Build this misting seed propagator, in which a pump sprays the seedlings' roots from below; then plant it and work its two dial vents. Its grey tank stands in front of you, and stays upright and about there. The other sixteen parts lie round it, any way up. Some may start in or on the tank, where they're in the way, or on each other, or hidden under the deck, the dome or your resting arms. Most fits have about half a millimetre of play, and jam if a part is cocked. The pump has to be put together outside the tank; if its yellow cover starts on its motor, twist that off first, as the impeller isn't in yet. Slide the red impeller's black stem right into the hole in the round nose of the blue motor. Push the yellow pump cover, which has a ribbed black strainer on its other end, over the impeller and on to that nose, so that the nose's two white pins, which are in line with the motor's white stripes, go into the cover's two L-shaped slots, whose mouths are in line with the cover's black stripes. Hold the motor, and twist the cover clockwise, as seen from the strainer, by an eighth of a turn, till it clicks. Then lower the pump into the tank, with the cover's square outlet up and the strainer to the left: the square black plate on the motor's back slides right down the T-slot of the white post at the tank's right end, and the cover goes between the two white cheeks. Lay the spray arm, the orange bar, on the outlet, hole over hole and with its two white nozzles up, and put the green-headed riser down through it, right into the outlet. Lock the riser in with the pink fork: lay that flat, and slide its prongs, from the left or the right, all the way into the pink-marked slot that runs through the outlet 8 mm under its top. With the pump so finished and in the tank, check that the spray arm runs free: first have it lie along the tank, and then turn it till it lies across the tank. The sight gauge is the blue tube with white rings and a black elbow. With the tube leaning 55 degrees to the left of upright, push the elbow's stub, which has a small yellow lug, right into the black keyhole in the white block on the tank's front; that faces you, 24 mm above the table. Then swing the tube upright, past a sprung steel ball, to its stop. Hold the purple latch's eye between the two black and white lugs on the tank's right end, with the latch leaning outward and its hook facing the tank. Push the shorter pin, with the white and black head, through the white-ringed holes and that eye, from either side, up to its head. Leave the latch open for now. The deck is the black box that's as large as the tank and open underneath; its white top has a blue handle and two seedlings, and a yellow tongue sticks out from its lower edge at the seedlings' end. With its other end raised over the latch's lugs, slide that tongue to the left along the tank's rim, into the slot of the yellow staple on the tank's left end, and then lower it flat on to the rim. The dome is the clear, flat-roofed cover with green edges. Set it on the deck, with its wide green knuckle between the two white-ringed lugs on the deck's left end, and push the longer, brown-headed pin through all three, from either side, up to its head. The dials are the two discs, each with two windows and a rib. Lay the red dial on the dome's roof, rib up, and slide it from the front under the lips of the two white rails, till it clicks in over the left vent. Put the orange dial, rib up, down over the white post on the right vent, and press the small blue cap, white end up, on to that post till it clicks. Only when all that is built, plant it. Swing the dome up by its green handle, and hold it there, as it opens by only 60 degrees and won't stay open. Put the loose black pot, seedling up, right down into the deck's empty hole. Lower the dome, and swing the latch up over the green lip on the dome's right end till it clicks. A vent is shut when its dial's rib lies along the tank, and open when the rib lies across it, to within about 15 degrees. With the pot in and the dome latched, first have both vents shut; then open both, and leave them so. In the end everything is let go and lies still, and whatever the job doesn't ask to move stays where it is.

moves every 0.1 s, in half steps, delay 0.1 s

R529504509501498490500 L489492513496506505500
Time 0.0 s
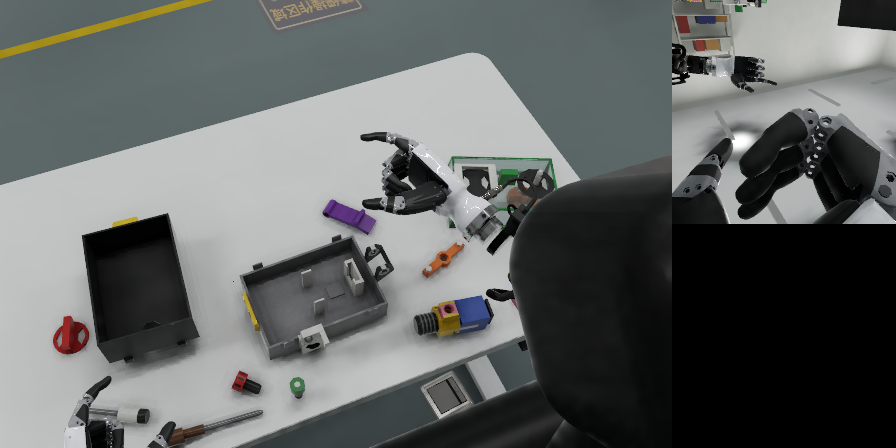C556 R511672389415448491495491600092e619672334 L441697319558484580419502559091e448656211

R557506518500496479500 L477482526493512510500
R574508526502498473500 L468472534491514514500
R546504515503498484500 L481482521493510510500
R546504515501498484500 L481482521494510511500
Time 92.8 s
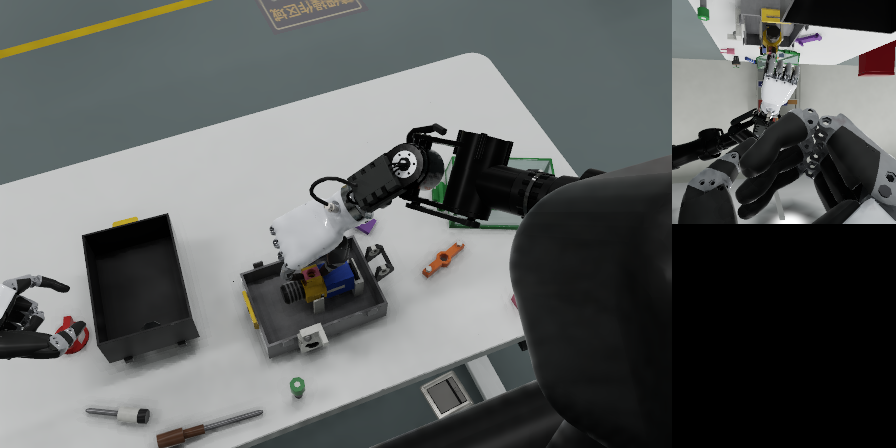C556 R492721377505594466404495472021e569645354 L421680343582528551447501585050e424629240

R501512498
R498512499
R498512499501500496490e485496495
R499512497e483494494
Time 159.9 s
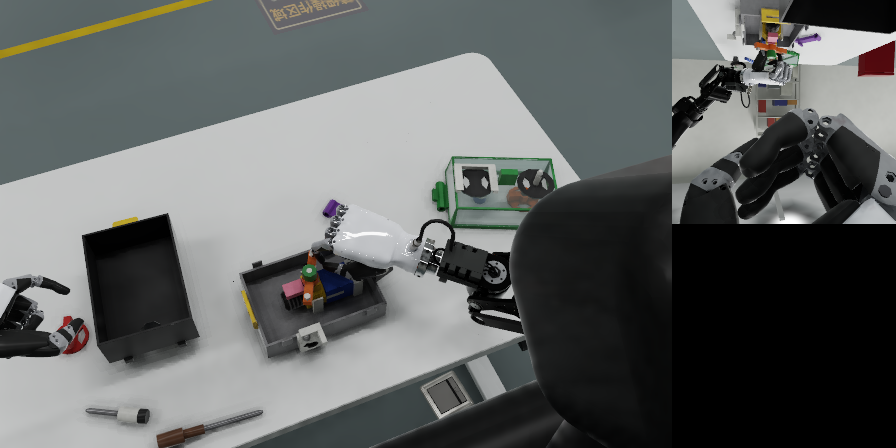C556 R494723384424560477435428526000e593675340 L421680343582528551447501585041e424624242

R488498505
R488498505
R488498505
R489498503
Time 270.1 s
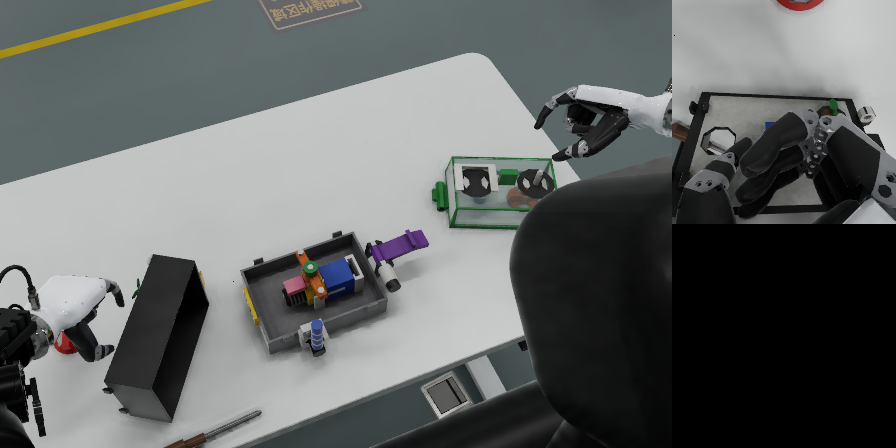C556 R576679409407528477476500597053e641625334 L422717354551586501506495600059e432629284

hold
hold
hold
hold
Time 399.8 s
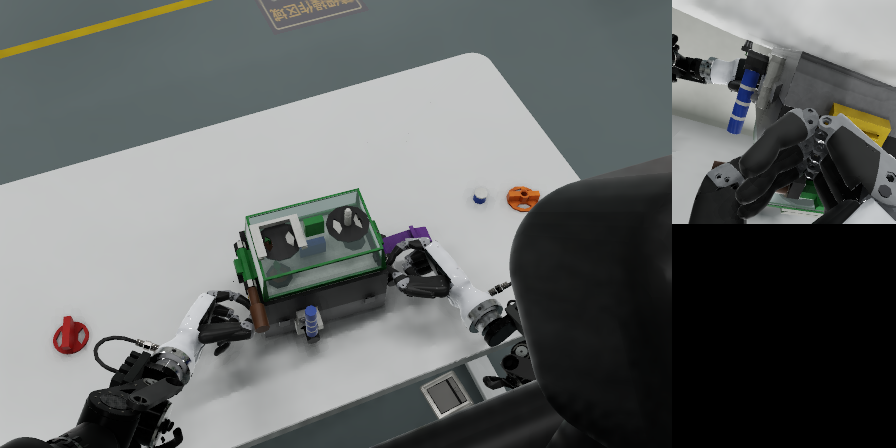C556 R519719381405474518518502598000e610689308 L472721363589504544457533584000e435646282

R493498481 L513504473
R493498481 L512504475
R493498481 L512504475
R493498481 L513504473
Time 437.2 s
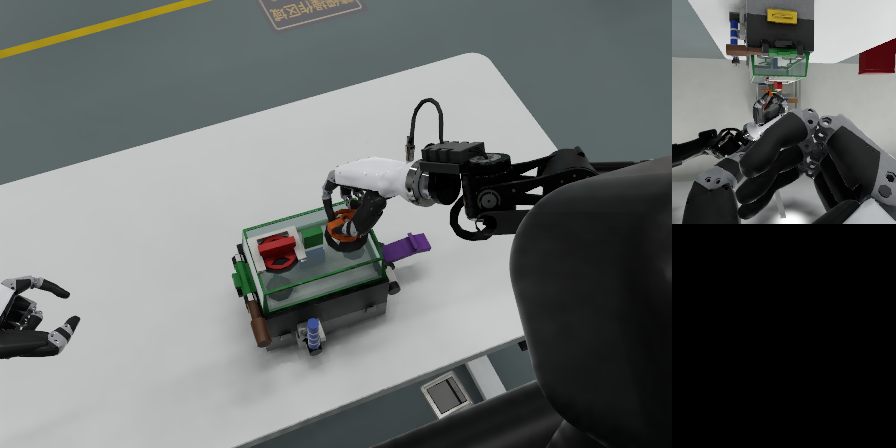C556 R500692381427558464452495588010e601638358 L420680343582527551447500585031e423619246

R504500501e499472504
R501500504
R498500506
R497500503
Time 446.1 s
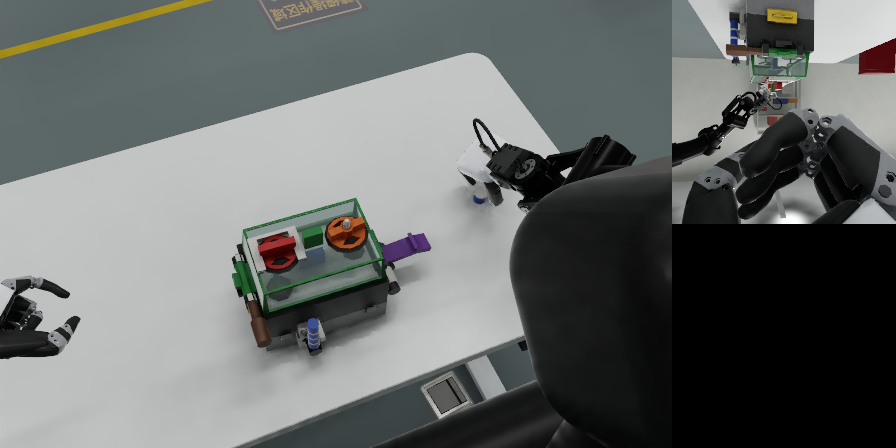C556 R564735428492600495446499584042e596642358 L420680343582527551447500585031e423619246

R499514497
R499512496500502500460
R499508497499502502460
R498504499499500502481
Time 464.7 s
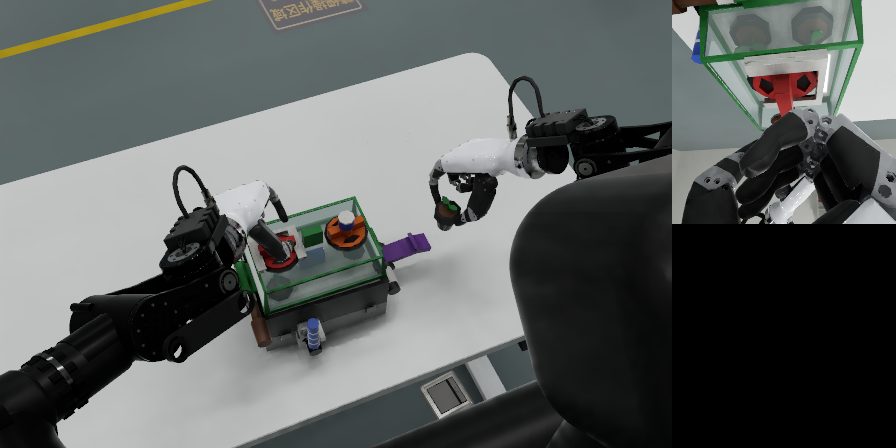C556 R540699392445573460443502582036e622624350 L486688377570569518479497598032e435624290

R475488505 L524500512500502506500
R480490502 L522500509501504504500
R484490503 L517502507501504504500
R486492504504500501490 L513500506501502504500e515480518
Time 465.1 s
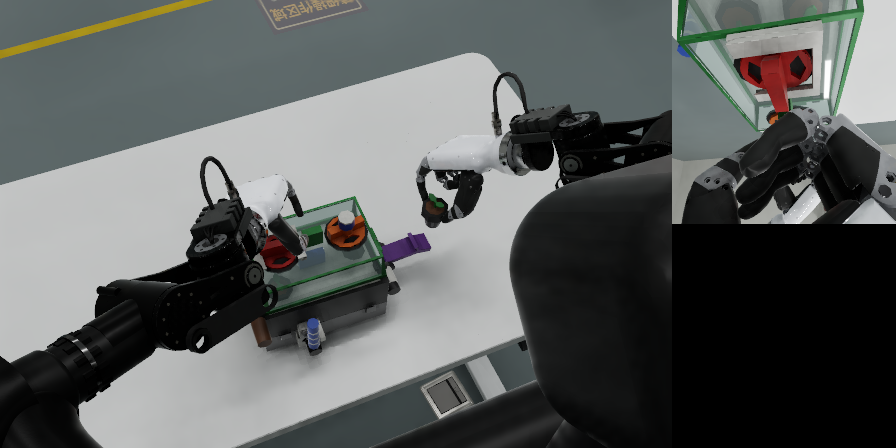C556 R536698393446574461443502582036e620624352 L489688379568572516480496598032e439624294

R486492504 L513500506501502504500e517476518
R487492502 L515490511503502505500
R487490502 L514494509503502505500
R491492503 L511498506
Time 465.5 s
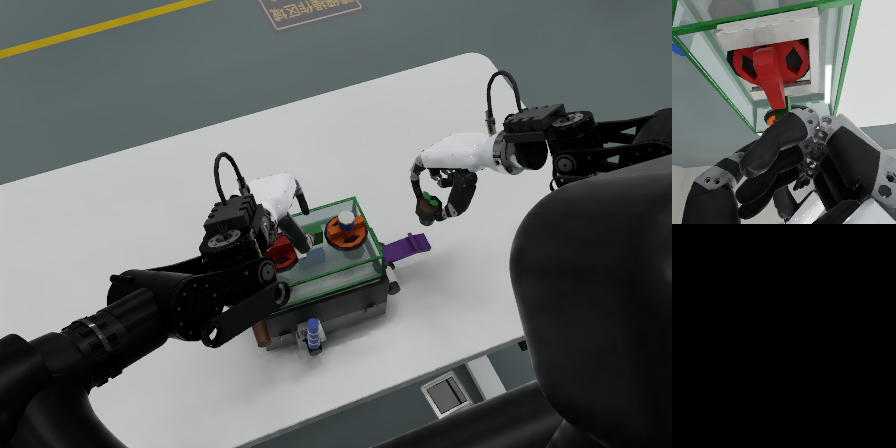C556 R534697393446575461443501582036e618624353 L491688380565574516481495598032e441621296

R494494504 L505500504
R497496503 Le505490504
R499496504 Le505488504
R499496504 L503494503
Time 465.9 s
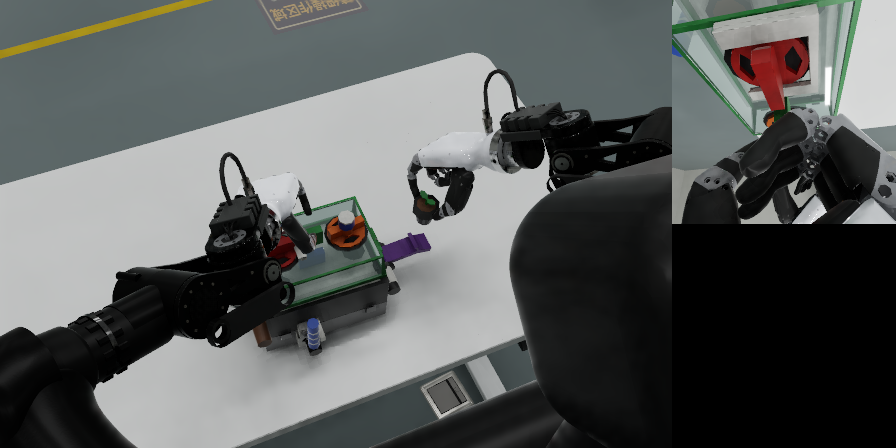C556 R533697393446575461443501582036e618624353 L492689380565574516481495598032e442621297

R499496504 L504496501
hold
hold
hold
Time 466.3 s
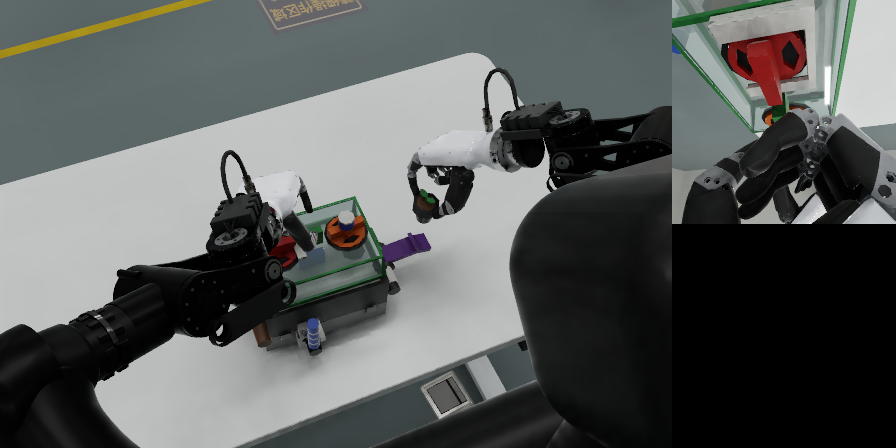C556 R533696393445575462443501582036e618624353 L492688380565574516481495598032e442620297

hold
hold
hold
L500512500
L500522500
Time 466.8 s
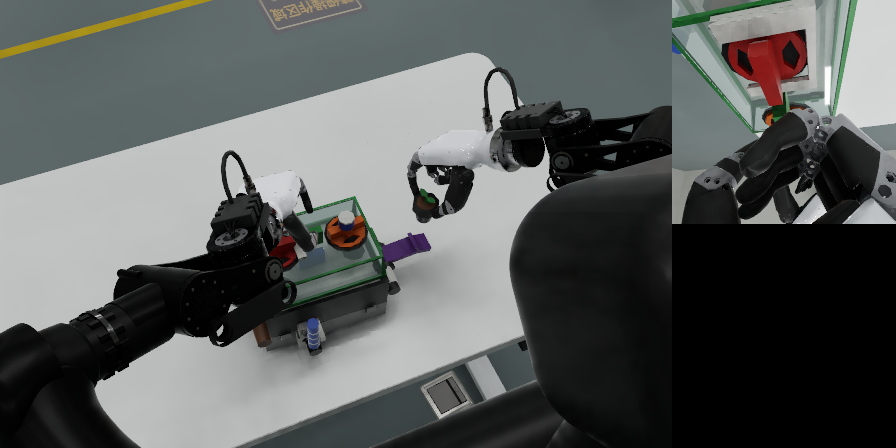C556 R533696393445575462443501582036e618624353 L492689380565574517482494598032e442621297

L498526499
L498522499
L498518499
L498512499e508492507
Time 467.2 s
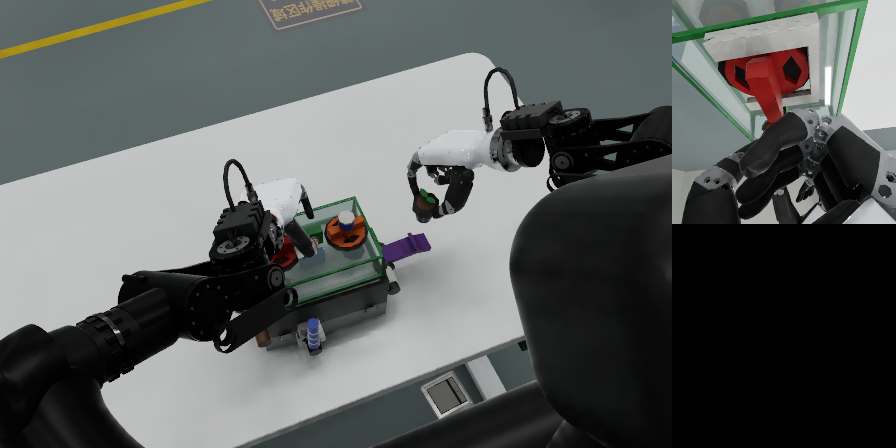C556 R533696393445575462443501582036e618624353 L492693380565574516482494598032e443622298

L498512499e510488507
L503502505
L501508503
L499510502
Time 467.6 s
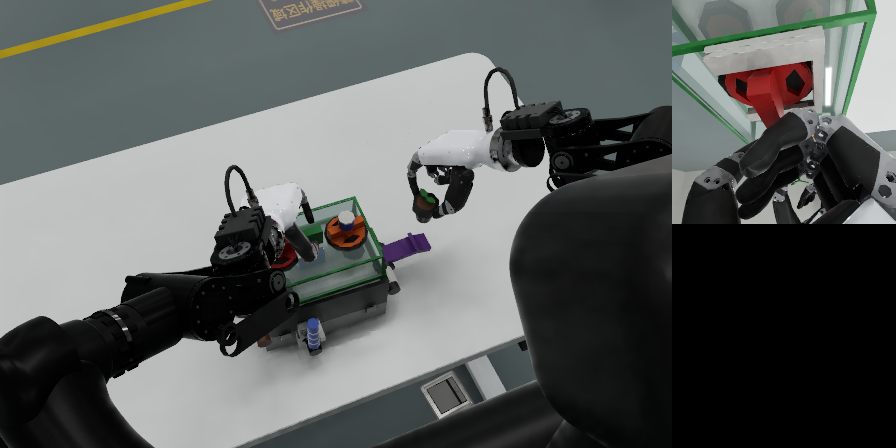C556 R533696393445575462443501582036e618624353 L492694380565574516482495598032e444621299

L499508502500500500466
L501504503500500500466
L500504500500500500491
L498502499500500500492e505492504
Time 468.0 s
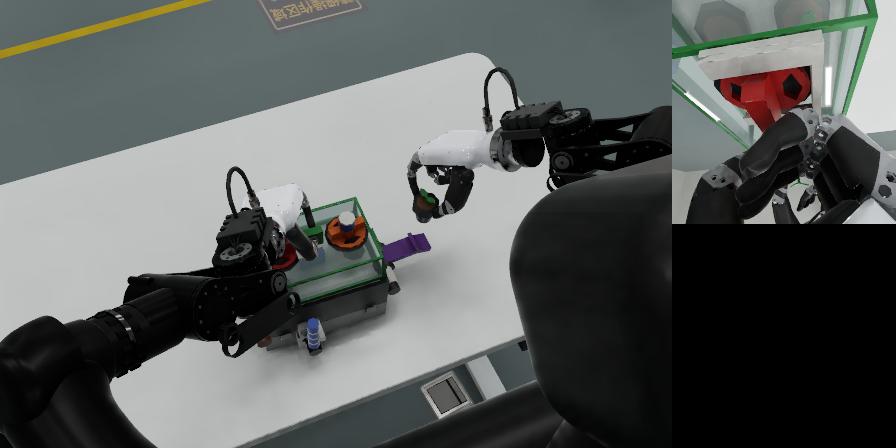C556 R533696393445575462443501582036e618624353 L492695380565574516482495598012e445622300

L498502499500500500492e505492504
hold
hold
hold
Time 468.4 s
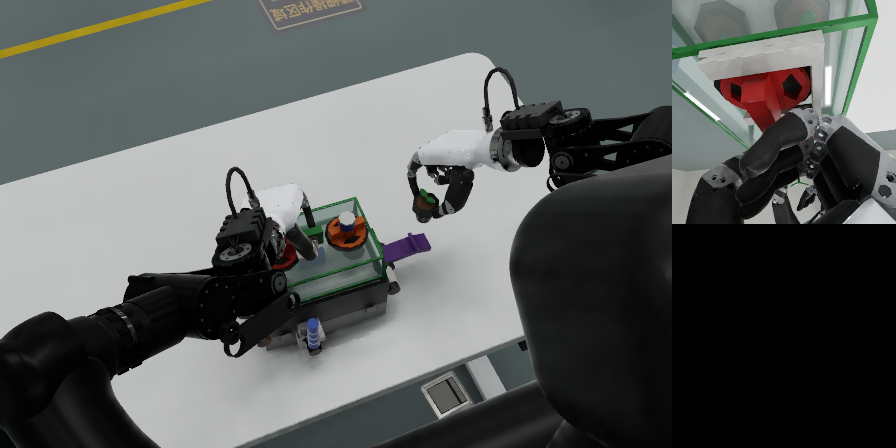C556 R533696393445575462443501582036e618624353 L493695380565574516482494598012e444621299

L490490497504500487492
L481476494509500473492
L470468495513496466492
L466468493513496466492
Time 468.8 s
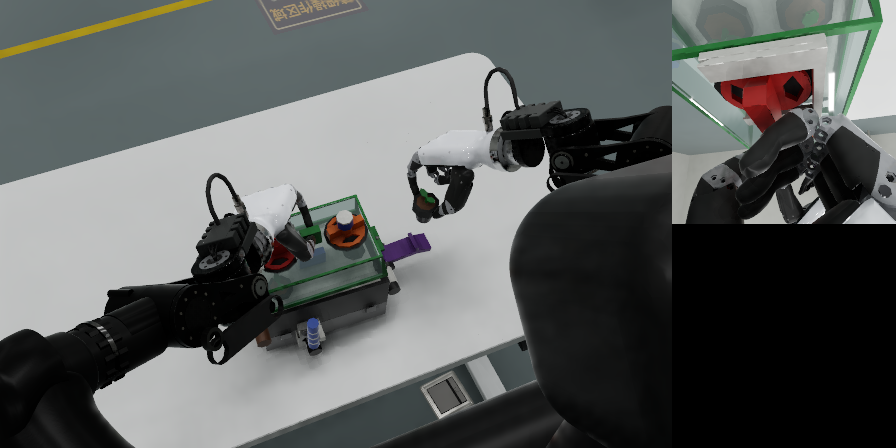C556 R533696393445575462443501582036e618624353 L491692379575563519482492598012e440623294

L465472491513496466492
L465472491513496466492
L463476492512496468492
L461478492512498468492
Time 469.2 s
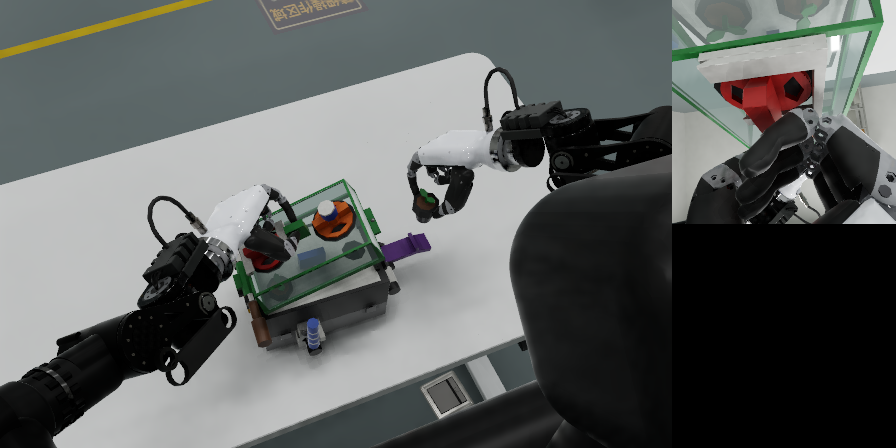C556 R533696393445575462443501582036e618624353 L485687377588542524479489597012e433628286

L459480491512498468492
L457482490511496466492
L470490495506496481492
L475494494507496485492
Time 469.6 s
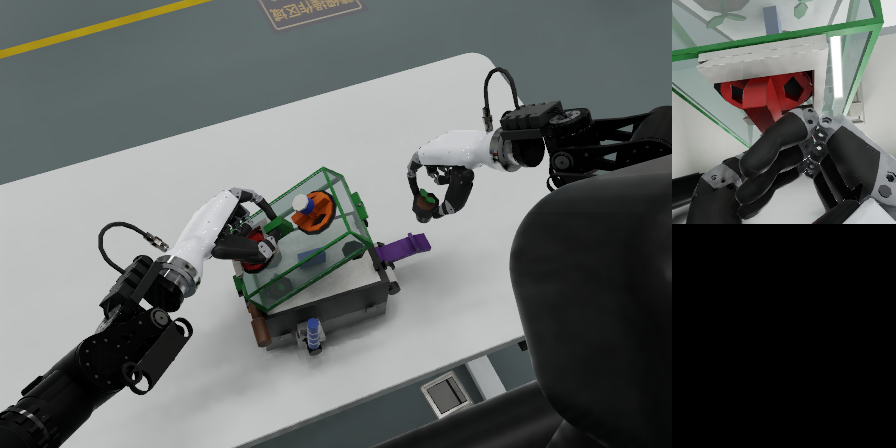C556 R533696393445575462443501582036e618624353 L479683375594521527476487596012e430633280

L475492494508498482492
L471492493507498479492
L480496496504498489492
L484498497503498490492
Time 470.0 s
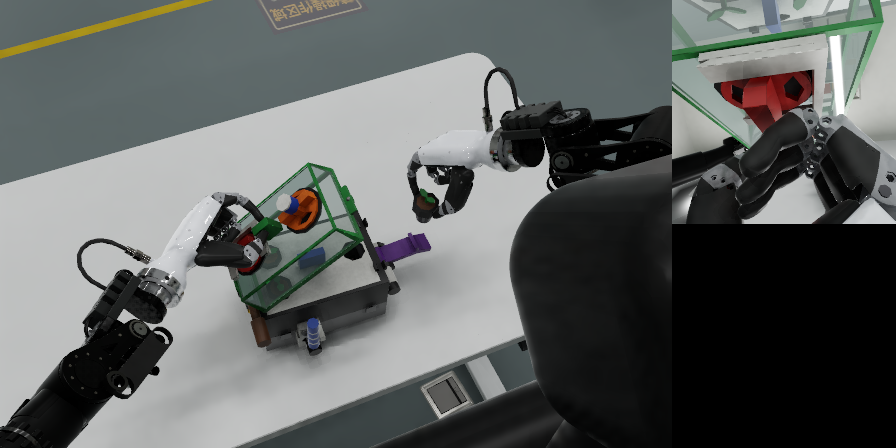C556 R533696393445575462443501582036e618624353 L476682374596509527474485596012e429637277

L482498498506498489492
L482498498506498489492e500524487
L484498499503498490492e500524485
L484500497503496490492
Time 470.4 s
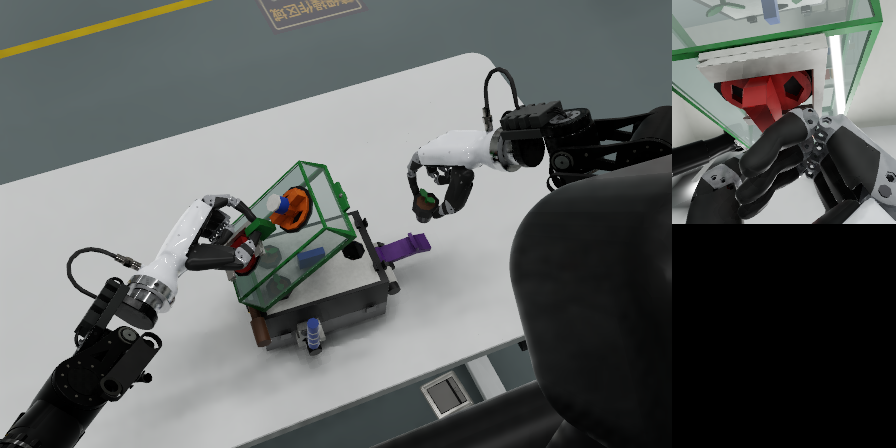C556 R533696393445575462443501582036e618624353 L474681373596501527473485595012e429640275

L486500498503498490492
L488500498502498492492
L494500500
L496500501
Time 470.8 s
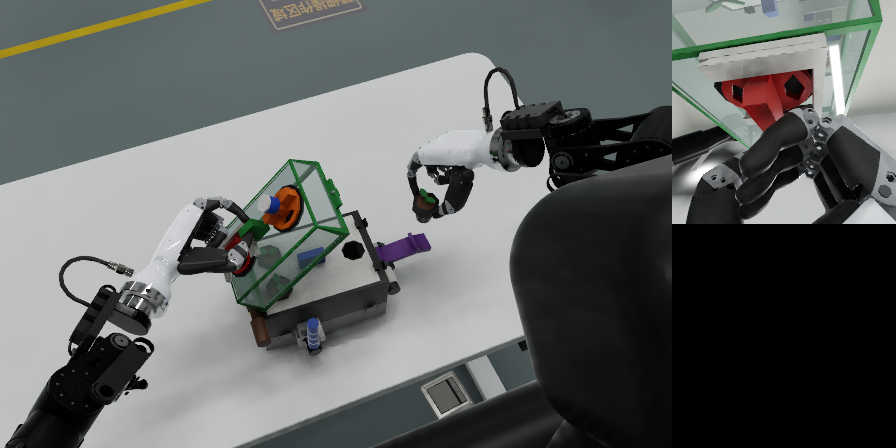C556 R533696393445575462443501582036e618624353 L472681373596496528472484595012e429642274

hold
hold
hold
hold
hold
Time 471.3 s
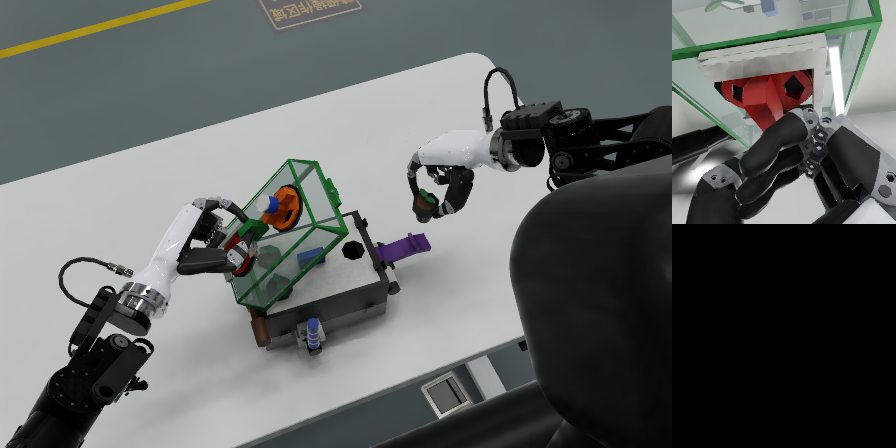C556 R533696393445575462443501582036e617624353 L472681373596496528471485595012e429642274

R472508489
R445516480
R430520471497498501490
R454516481
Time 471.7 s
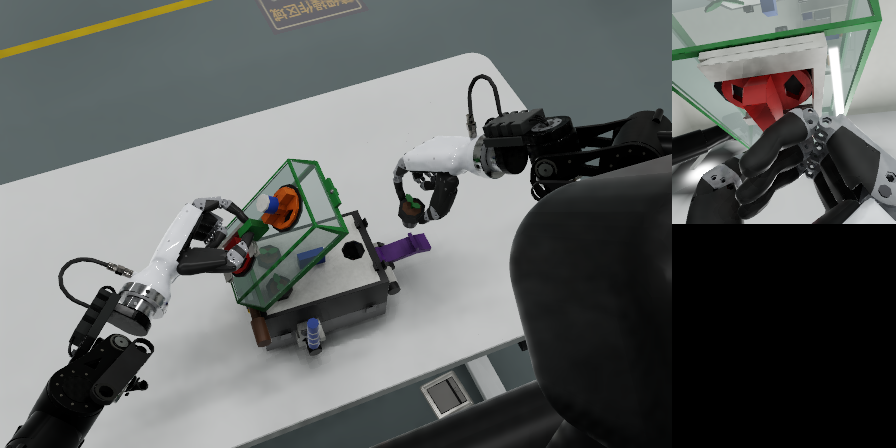C556 R525698390445574462443501582036e612625355 L472681373596496528471484595012e429642274

R459514483
R456516486
R452514480
R463512486
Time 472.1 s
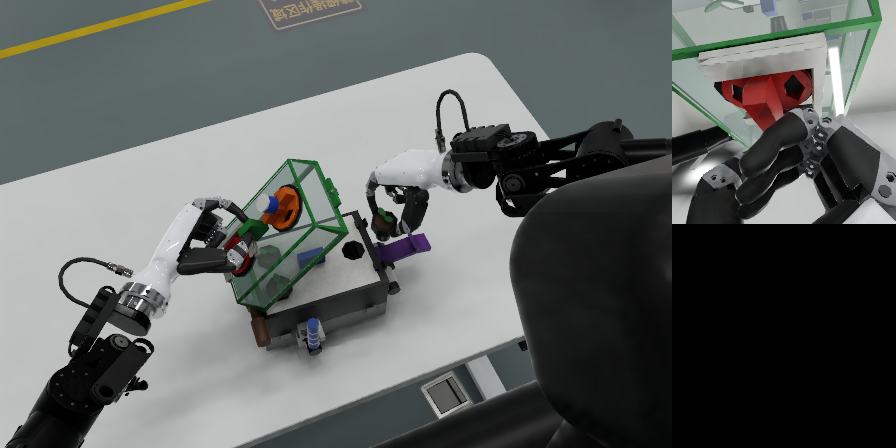C556 R516701387445574461443501582036e605628358 L472681373596496528471484595012e429642274

R470510488
R480508491
R483506493
R485506495
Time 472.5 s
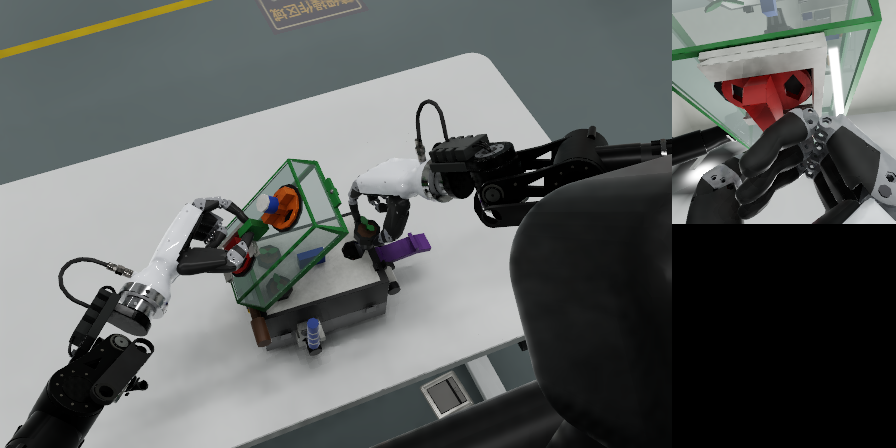C556 R511702385445574461443501582036e600629359 L472681373596496528471484595012e429642274

R485506495
R487506496
R487504496503500499490
R487504496e480490502
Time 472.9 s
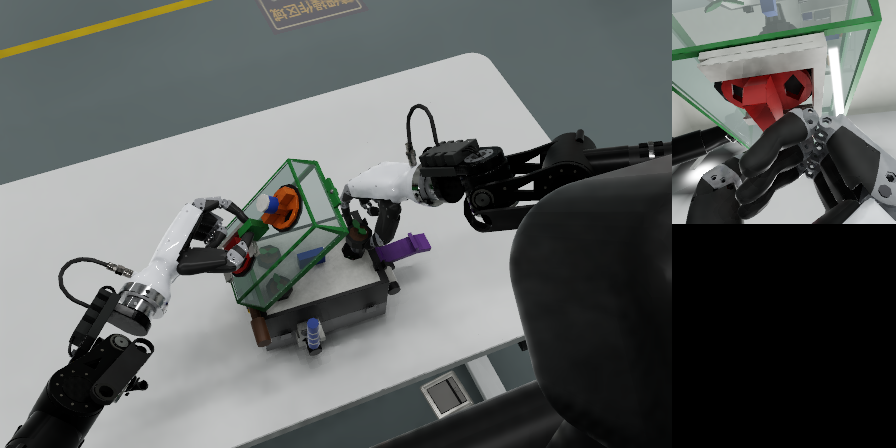C556 R508703384445574461443501582036e598630359 L472681373596496528471484595012e429642274

R492502498e485486501
hold
hold
hold
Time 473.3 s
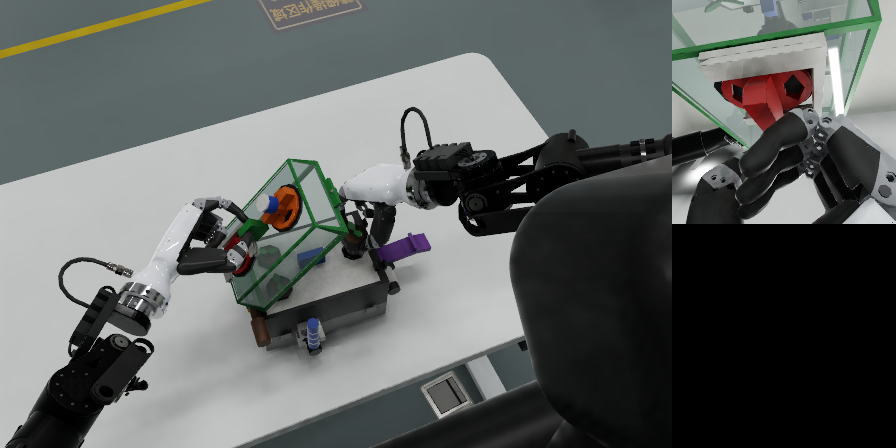C556 R507703384446575462443500582036e596629359 L472681373596496528471484595012e429642274

hold
R500504500502502501490
R497504501504504501490
R499504497
R499502496
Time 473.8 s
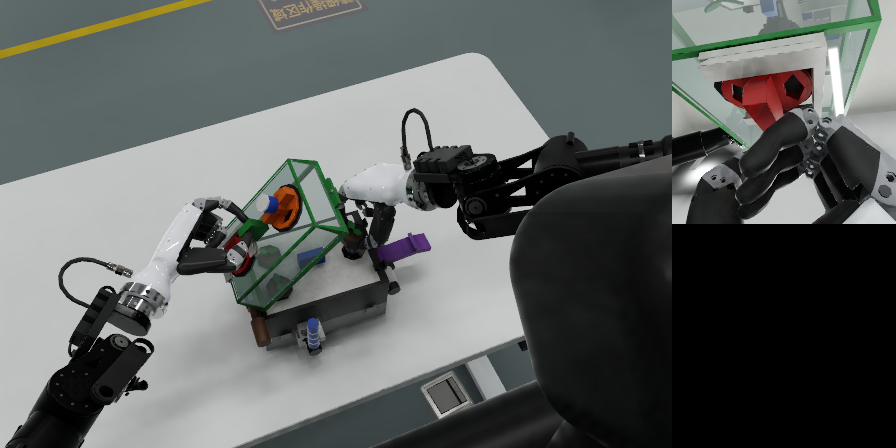C556 R507704385444575464445499583036e596629359 L472681373596496528471484595012e429642274

hold
hold
R501506498
R500510500
R500510500
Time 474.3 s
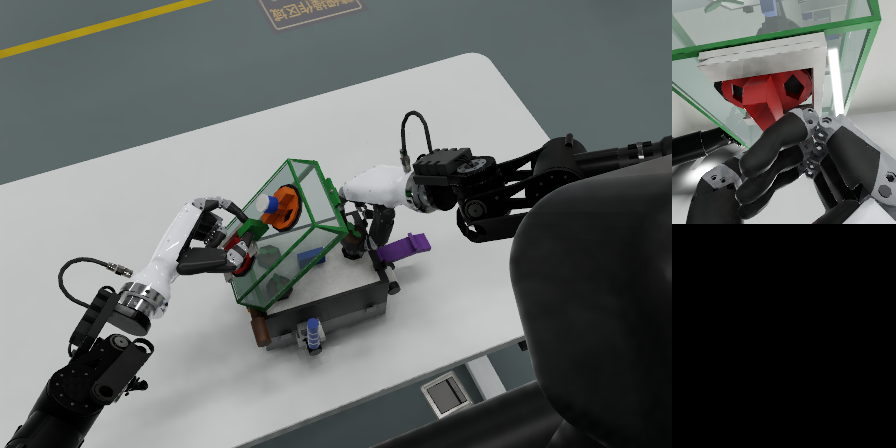C556 R507705384445575464444499583036e596629359 L472681373596496528471484595012e429642274

R501508503
R499508502
R499510502e489490501
R500512500e487488500
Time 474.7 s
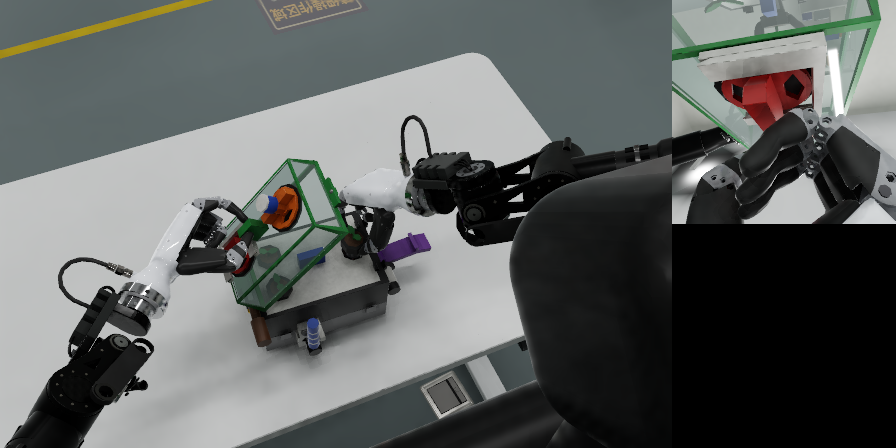C556 R507707384444575464444499583036e595630359 L472681373596496528471484595012e429642274

R501512503
R499512502
R499514502
R499514502
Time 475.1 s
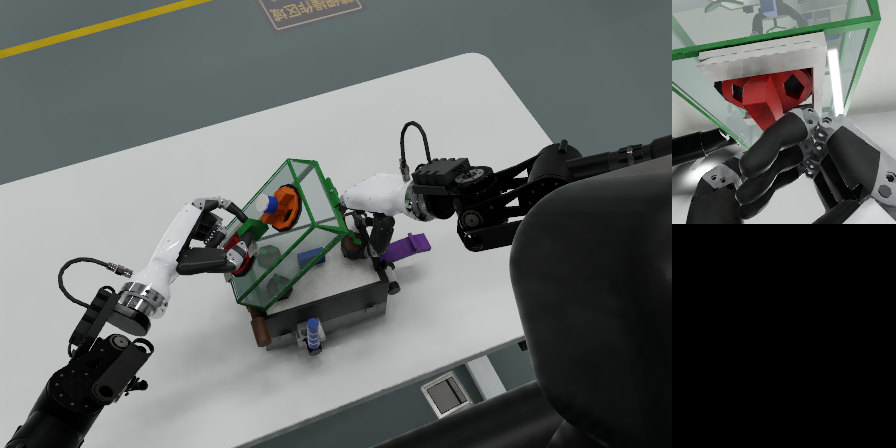C556 R507709384445575464444499583036e593630359 L472681373596496528471484595012e429642274

R499514502
R500508500
Re494492500
Re494492500
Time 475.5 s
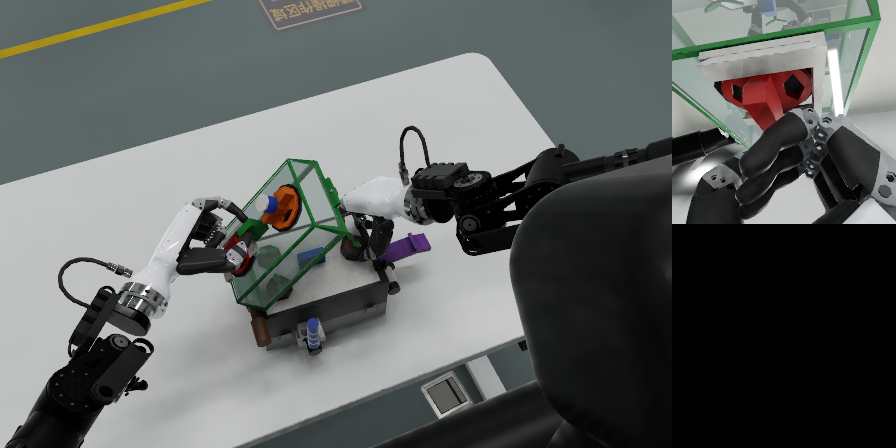C556 R507711384444575464445498583036e593630359 L472681373596496528471484595012e429642274

R500500500
hold
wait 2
R500498500500500500529
R501498503500500500529
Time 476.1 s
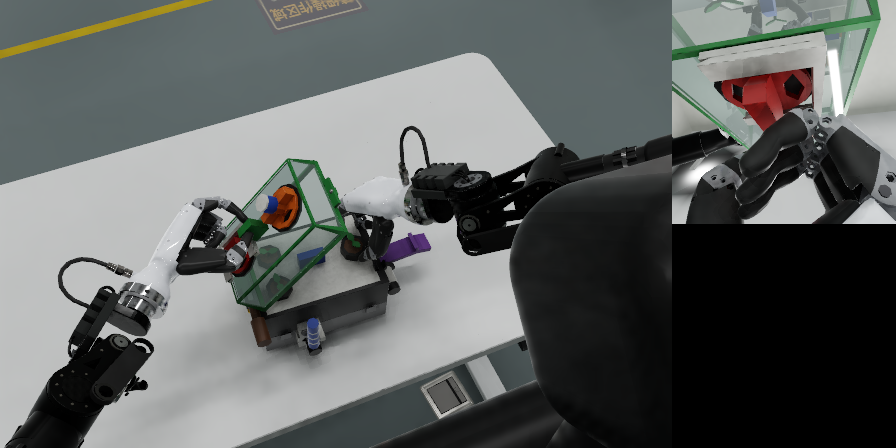C556 R507711384444575464444499583036e592630359 L472681373596496528471484595012e429642274

R501498503500500500522
R501498503500500500506
R501458503
R501418503
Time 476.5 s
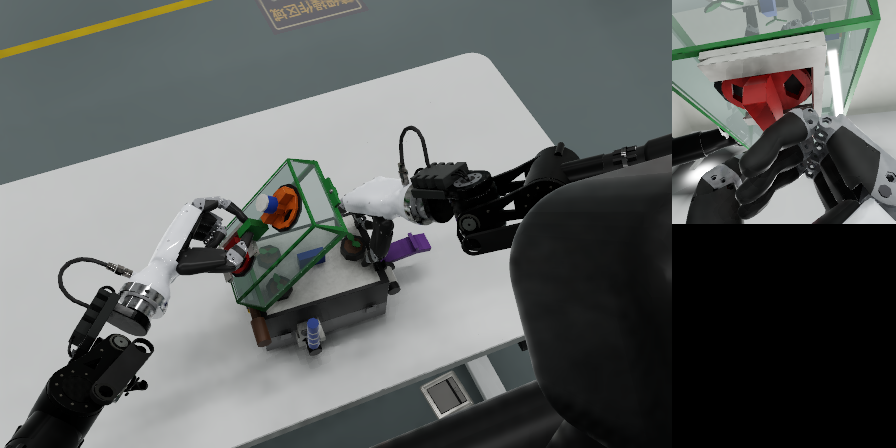C556 R508709384445575463444500583056e593628359 L472681373596496528471484595012e429642274

R496434505
R499476504
hold
hold
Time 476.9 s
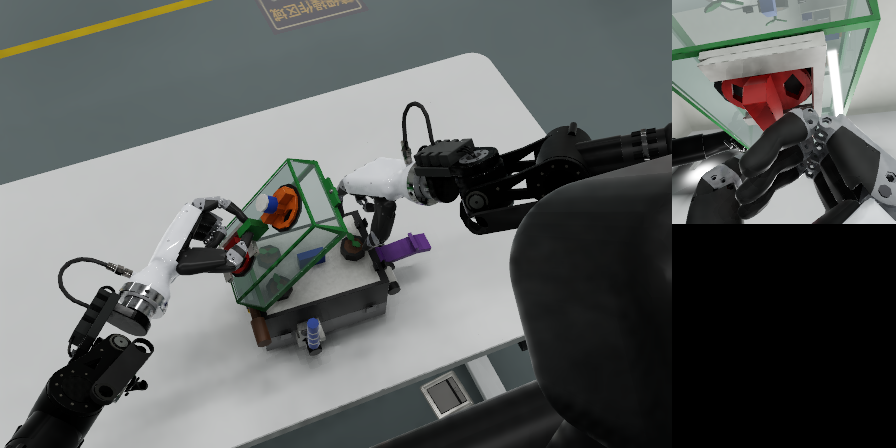C556 R507701385445575464444499583056e596624359 L472681373596496528471484595012e429642274

hold
R518512504493504515500
R536522512484508529500
R551530518481512532486 L515504505495500515492
R550528520483514532486 L530508510491500529492
R550528520483514534493 L536512512487502534492
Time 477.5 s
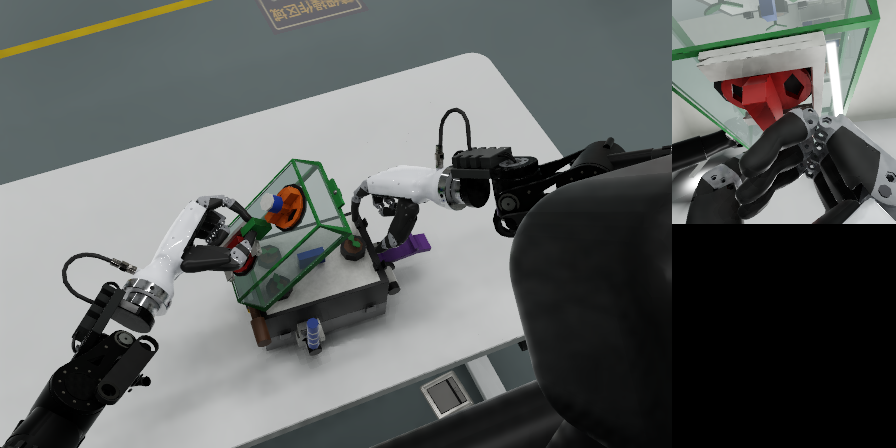C556 R514705386428556460450496586047e607631357 L475682374596506529473485595012e429640276

R552530521481512534500 L536514512487502534492
R551532523483512532500 L534516511486502536492e505476523
R550532522483514532500 L537518510486502536492e510480526
R550532520481514532500 L537520510487500534492
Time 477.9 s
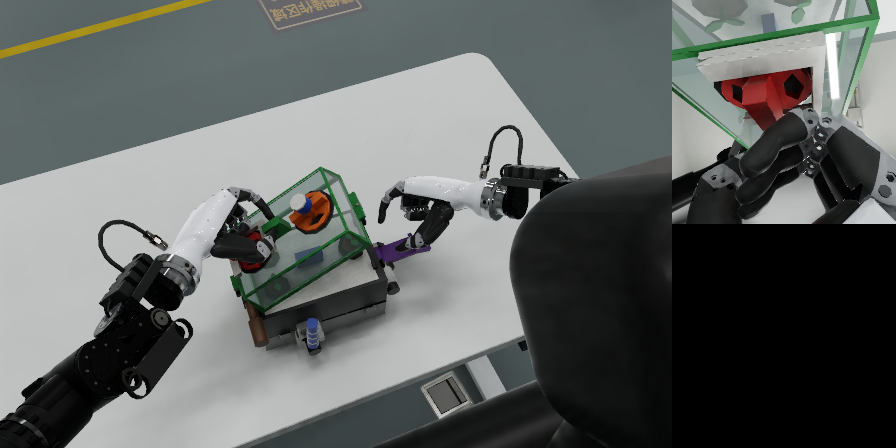C556 R522709389415534460456496590046e615639354 L480684376592530527476487596012e430634280

R550532520483512532500 L541520509490502532492
R549532518484512531500 L541520509490504530492
R542530512485510527500 L539516508491504527492
R529522509489506520500 L532510506493504521492
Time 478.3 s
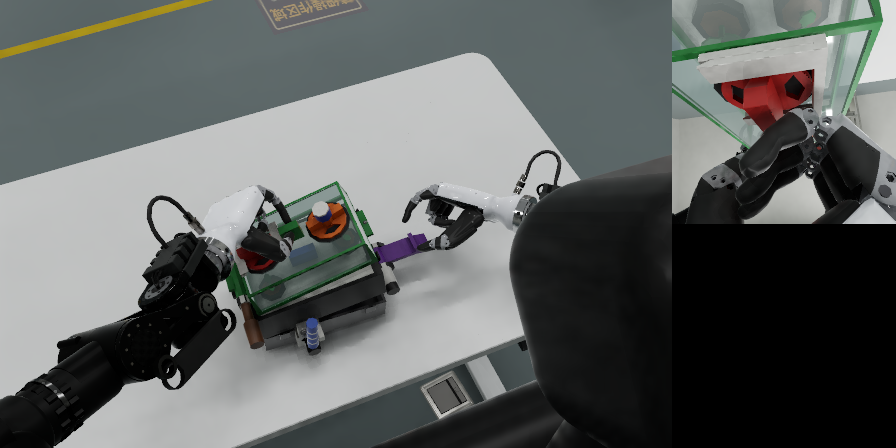C556 R533715393406505465465498594046e618650349 L486690378580554524478490597012e434630287

R513512504496504507500 L528510505494504519492
R501504503e508518488 L526512504494504519492
Re508516488 L524512504494504517492
L520510504496504513492
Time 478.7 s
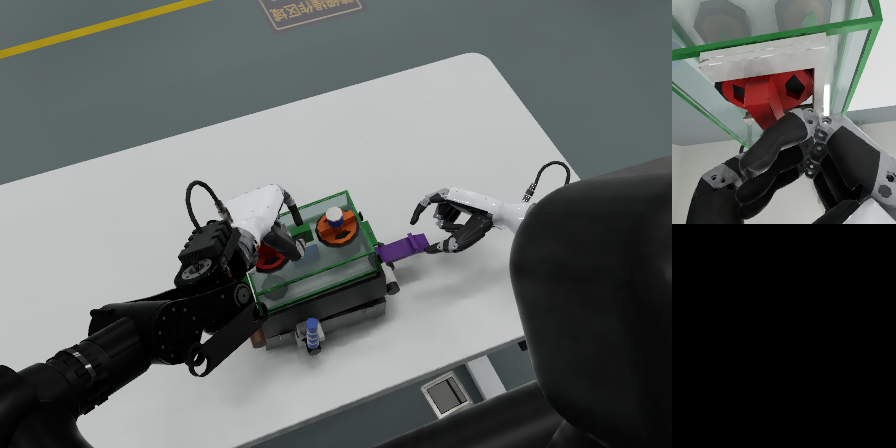C556 R534716394406502466466499594046e618654347 L489693379573565520480492598012e438627293

L514504502498504508492
L510504501498502508492
L508506501497502510492
L510508501497502510492
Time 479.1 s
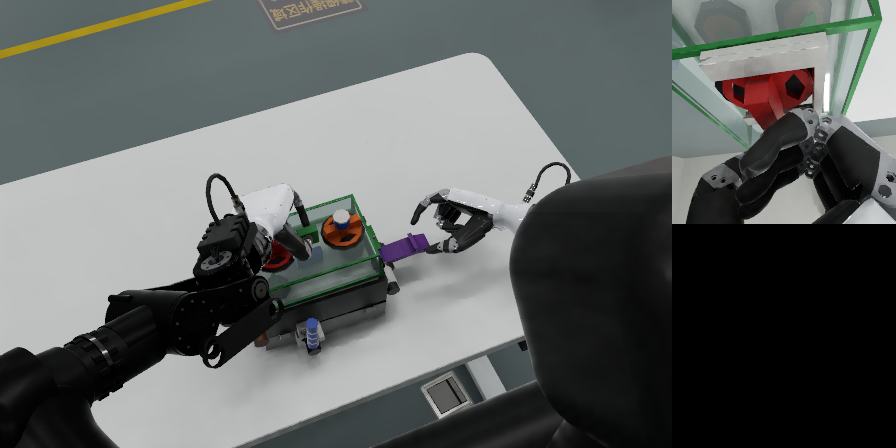C556 R534717394406502467467499594046e619655347 L491694380569570518481493598012e440626296

L510510501497502510492
Re505512491 L510510501497502510492
Re505512491 L506506500498502506492e515486513
L504504499e510488509
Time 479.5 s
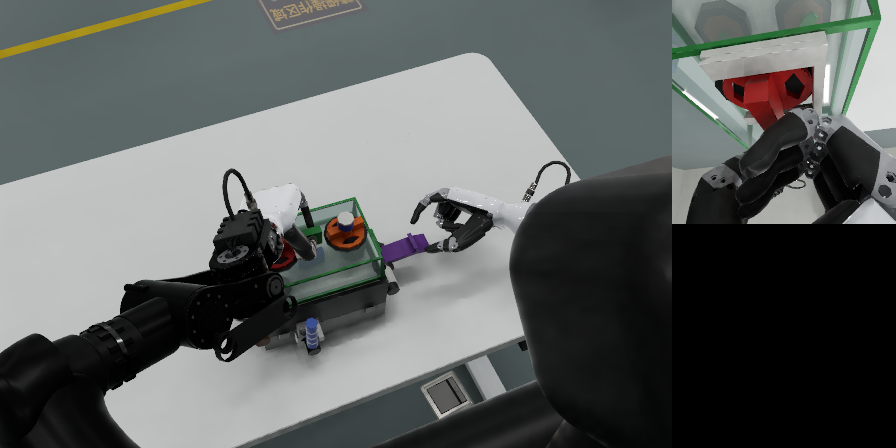C556 R534717394406502467467499594046e619656346 L492695380566573518481494598012e443625298

L505504497
L505504497
L503504497
L503504497
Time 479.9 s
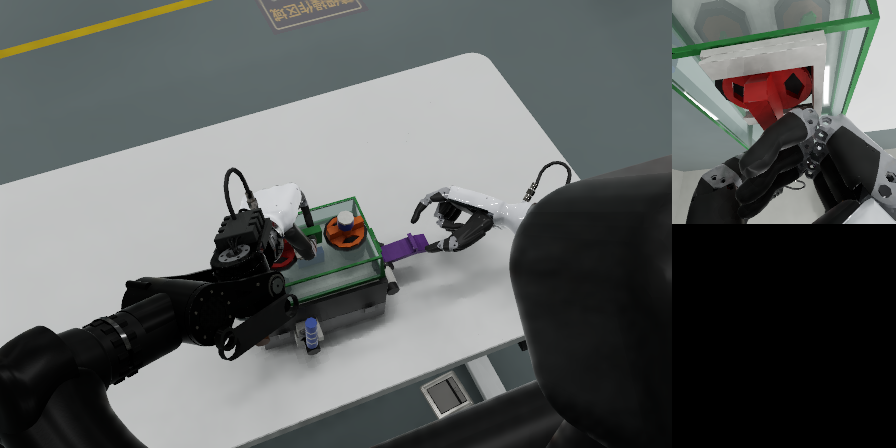C556 R534716394406502467467499594046e620656346 L492695381565574517481494598012e443624298

L505504497
L505504497
R501512498 L503504497
R501522498 L503504497
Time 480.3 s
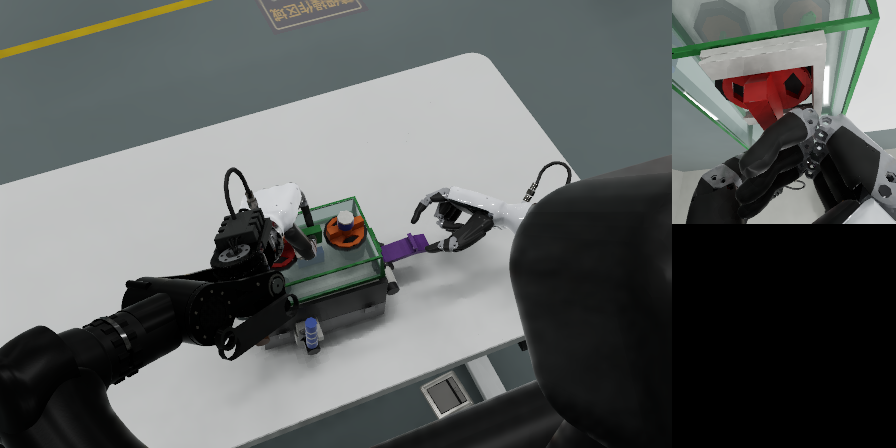C556 R534717394406502467467499594046e619657346 L492695381565574517481494598012e443624299

R499524497 L505504497
R497520497 L505504497
R497516497 L503504497
R499516497e495522490 L504504495
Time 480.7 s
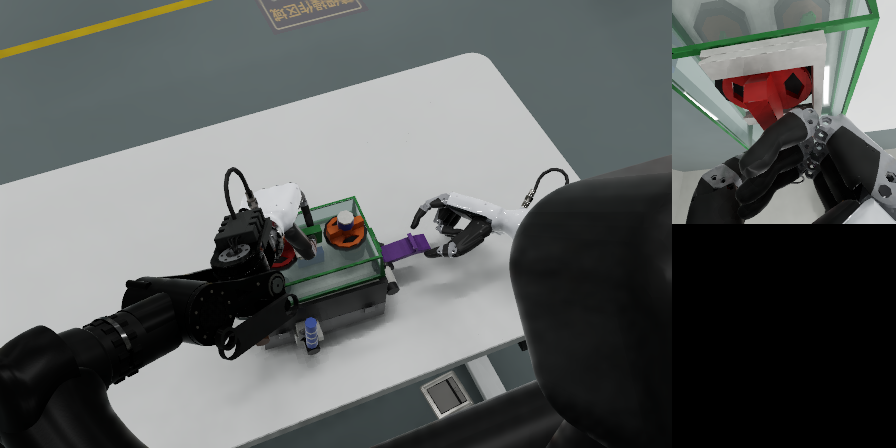C556 R534721394406502467467499594046e617660345 L492695381565574517481494598012e443624299

R499516497e495524488 L504504495
R499514502 L504504495
R498508499499502502460 L504504495
R495502496499500502460 L506504496
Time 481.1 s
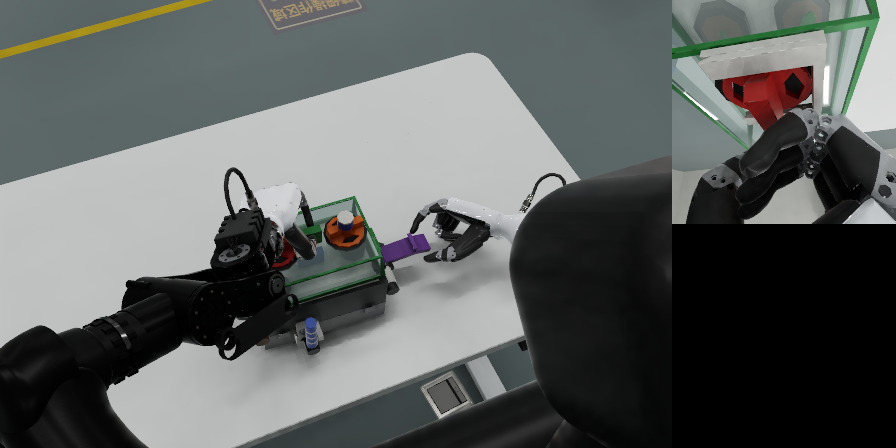C556 R534724394406502467467499594029e616663344 L492695381565574517481494598012e443624299

R497498497500500500475 L503504497
R497498497500500500475 L503504497
R497498497499500502475 L503504497
R496498499 L503504497
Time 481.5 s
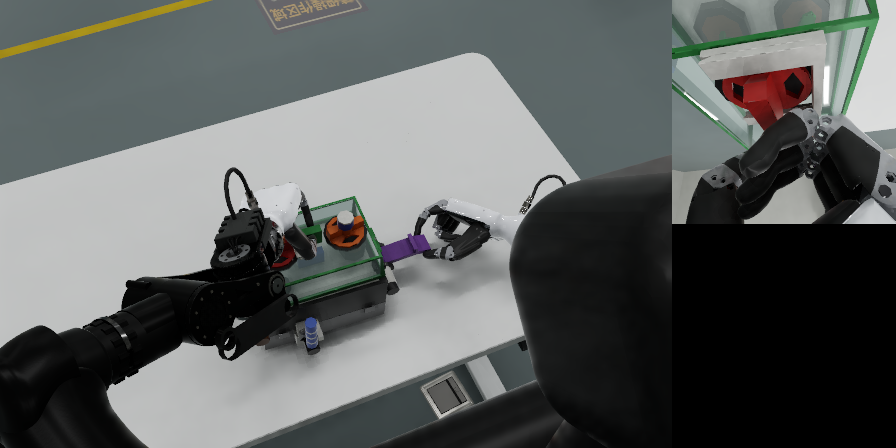C556 R534724394405502468468500595029e616663344 L492695381565574517481493598012e443624299

R497498497 L503504497
R497498497 L503504497
R496498499 L503504497
R496498499 L503504497
R496498499 L503504497
L503504497
R480458491505498485490 L503504497
R463416486510498470490 L503504497
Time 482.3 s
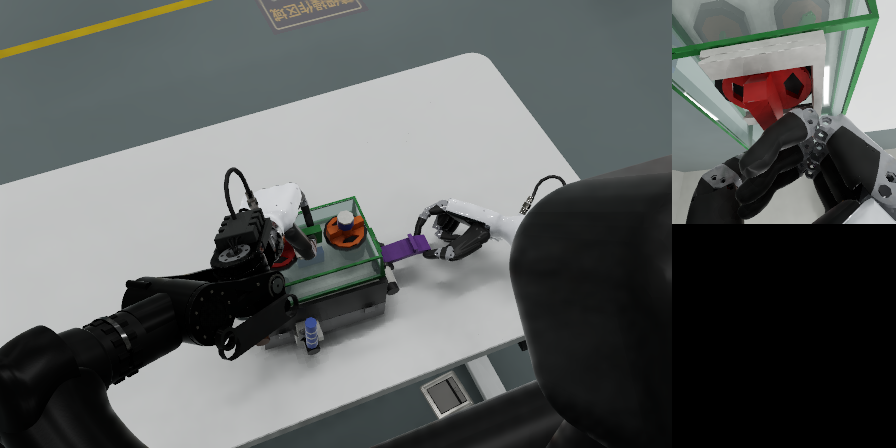C556 R534723394405507469469501595029e618660344 L492695381565574518481493598012e443624299

R450414480512496476490 L506504496
R447442476508496488490 L508504496
R460476481504498489490 L508504496
R470486482504498489490 L508504496
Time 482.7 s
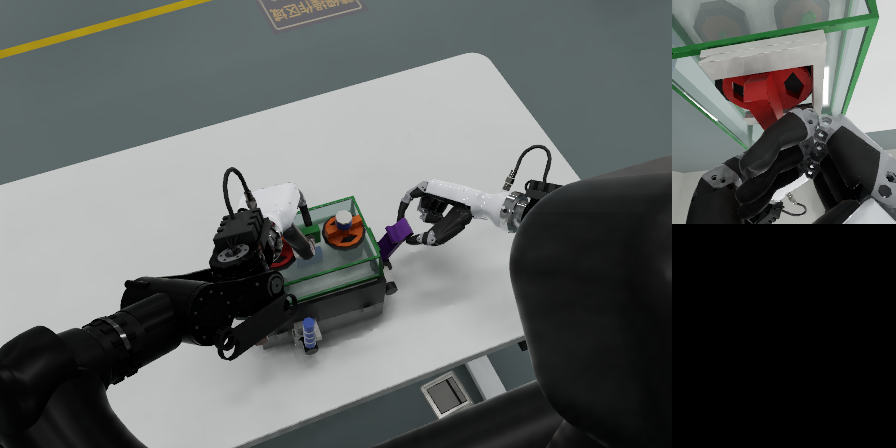C556 R525710391407522469468499595029e622650347 L491695381565574518481493598012e443624298

R477490486503498490490 L508504496
R481492488502498492490 L508504496
R484494491502498494490 L508504496
R488496492 L508504496
